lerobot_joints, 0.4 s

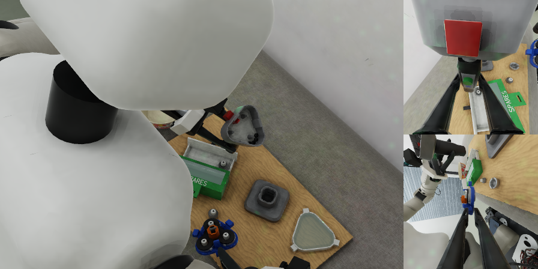R joints 6 -36 25 -9 93 15 40, 141 -76 97, 21 92 -33, 0 -34 -94, 7. L joints -49 39 -70 15 -31 -16 -5, 290 78 110, 42 -76 -50, -91 -37 -19, 31. Camera -46 -261 819, 34 44 -83, 79 -61 0
{"right_j1.pos": 5.6, "right_j2.pos": -36.2, "right_j3.pos": 25.1, "right_j4.pos": -8.6, "right_j5.pos": 92.9, "right_j6.pos": 15.1, "right_j7.pos": 40.3, "right_grip.pos": 16, "left_j1.pos": -48.6, "left_j2.pos": 39.2, "left_j3.pos": -70.2, "left_j4.pos": 14.7, "left_j5.pos": -30.5, "left_j6.pos": -15.6, "left_j7.pos": -4.7, "left_grip.pos": 68}

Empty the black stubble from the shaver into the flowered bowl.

{"right_j1.pos": 5.6, "right_j2.pos": -36.2, "right_j3.pos": 25.1, "right_j4.pos": -8.6, "right_j5.pos": 92.9, "right_j6.pos": 15.1, "right_j7.pos": 40.3, "right_grip.pos": 0, "left_j1.pos": -49.3, "left_j2.pos": 44.4, "left_j3.pos": -70.7, "left_j4.pos": 13.0, "left_j5.pos": -29.4, "left_j6.pos": -18.4, "left_j7.pos": -5.6, "left_grip.pos": 0}
